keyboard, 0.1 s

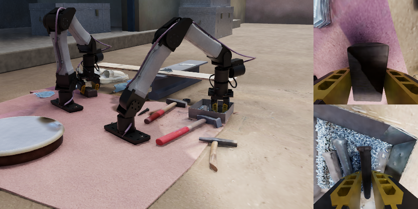R 266 431 1343, 4 98 19, 98 0 -20, 19. L -354 432 1668, -9 99 8, 82 3 57, 52. Camera 454, 0 29 96, 100 0 0

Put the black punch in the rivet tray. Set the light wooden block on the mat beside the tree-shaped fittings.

R> x19 L> d1 w3 i1 x41
